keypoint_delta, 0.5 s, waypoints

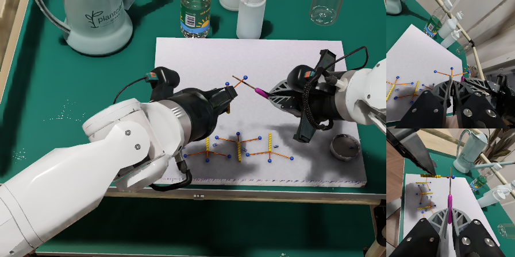R 137 735 566, -57 66 50, 32 -38 87, 8. L 57 717 537, 54 52 66, 70 -72 -1, 4. Camera 870, 1 83 56, 100 -1 0

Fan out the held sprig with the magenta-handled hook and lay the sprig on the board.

R530520501519517492512525479 L509501498488512502492504501
